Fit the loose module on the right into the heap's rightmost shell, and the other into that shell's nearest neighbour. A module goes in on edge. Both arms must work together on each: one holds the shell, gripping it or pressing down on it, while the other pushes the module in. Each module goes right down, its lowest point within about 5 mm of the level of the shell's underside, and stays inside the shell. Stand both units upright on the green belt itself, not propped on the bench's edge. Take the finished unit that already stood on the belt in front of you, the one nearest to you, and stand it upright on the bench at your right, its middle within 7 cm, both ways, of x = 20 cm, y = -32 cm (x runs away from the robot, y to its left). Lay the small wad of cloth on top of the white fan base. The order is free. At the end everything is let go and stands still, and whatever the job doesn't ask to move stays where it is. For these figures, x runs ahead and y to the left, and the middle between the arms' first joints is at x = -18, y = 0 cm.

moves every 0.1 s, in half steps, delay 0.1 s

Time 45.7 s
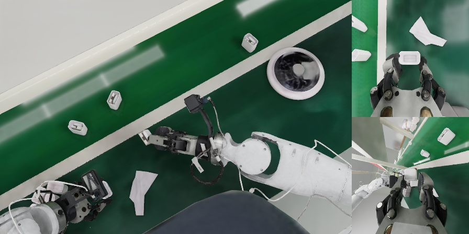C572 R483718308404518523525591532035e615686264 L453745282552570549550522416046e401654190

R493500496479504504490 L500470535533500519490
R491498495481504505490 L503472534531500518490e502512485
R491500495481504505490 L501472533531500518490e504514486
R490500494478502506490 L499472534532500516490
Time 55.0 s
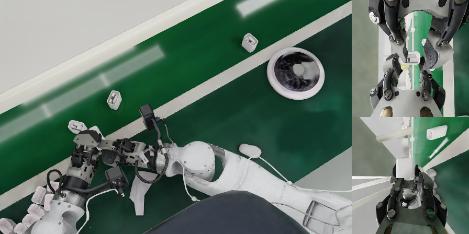C572 R454722303404516522511597478035e588702257 L451722311526518595514596477046e406664194

R557496501509498496500
R564500517517498494500 L494500503
R570500531524498495500 L486504501496494495490
R568502530525496494500 L480510502490490489490
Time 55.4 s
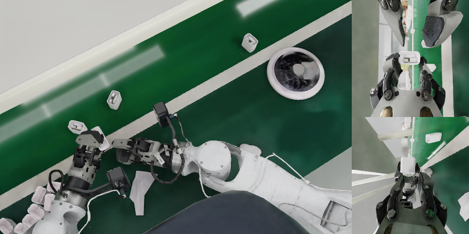C572 R464721305404516522514598488035e596699258 L450722312525519595516596477046e406664194

R558504532531494490500 L476516502486490485490
R547502530536494491500e532480512 L473516503486488480490
R536500526538494490500e524484510 L467516504486486480490
R530500524537494489500 L468518502485488482490
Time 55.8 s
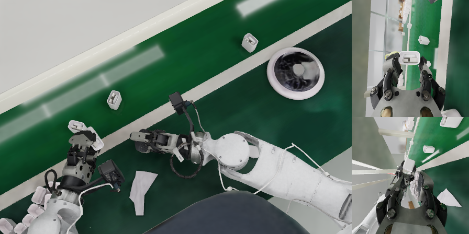C572 R474722311404517522521596516035e604694261 L445727312519527594533589468046e406664193

R523500520536494491500 L470518503485488482490
R518496520537494492500 L468518502486486480490
R516500516538492490500 L471516502486486480490
R515500518538492490500 L468518502484488479490
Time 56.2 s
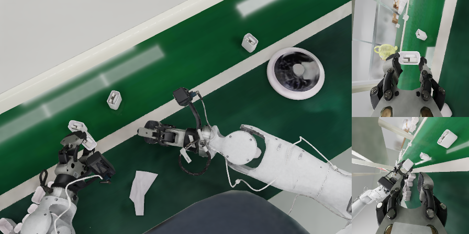C572 R478721315404517522525587543035e606692264 L439731312515535592548579462046e406665192

R513500517538494490500 L470516503484488479490
R513500517537494489500 L467516504485486482490
R510500515536492491500 L468518502485486482490
R509498517537492492500 L468518502486486480490
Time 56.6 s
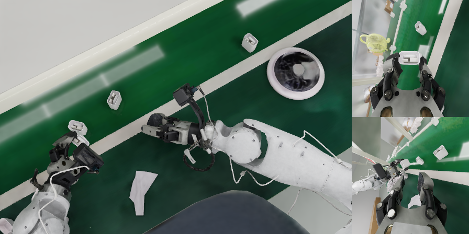C572 R480721317404518522528573563035e608689267 L434734312513542590561568459046e406665192

R510500515538494490500 L470516503486488480490
R510500515537494489500 L472516504486488480490
R505500515537492489500 L472516504486488480490
R506500517537492489500e499496506 L470518503483488481490
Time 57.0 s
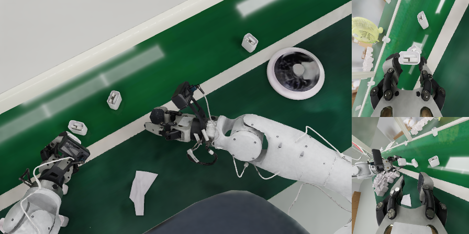C572 R481722320404519522529550581035e609687270 L429738313512550586574553459046e406665192

R506502517537494489500e499498506 L470518503483486481490
R504502521537494489500 L469514505486486480490
R501504522534494485500 L471514506486488480490
R500506523535494484500 L467516504485486482490
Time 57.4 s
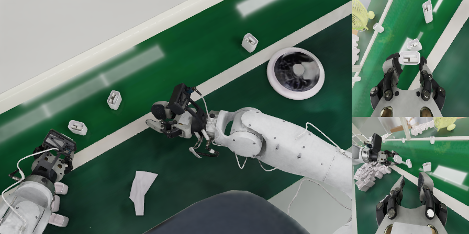C572 R482723324405521523528525593035e608687272 L423742312512558580584537461046e407666194

R491512527533494480506 L469514505485486482490e509510508
R486518531529496475506 L471514506486488480490
R470526536514500471510 L469516505487486479490
R458534536501504470506 L467518504484486479490
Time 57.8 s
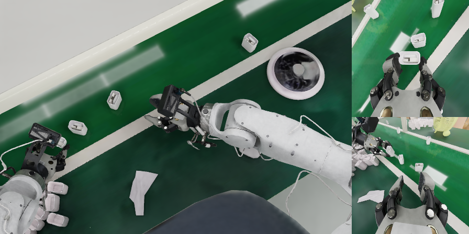C572 R478729331411537526529502596044e601687277 L417746313514566574593517467046e409667197

R451532536494506471510 L470518503483486481490
R450534538492508470507 L468516507485486482490
R468516523496504484500 L481508505493492489490
R470512520496502486507 L484512504495496493490
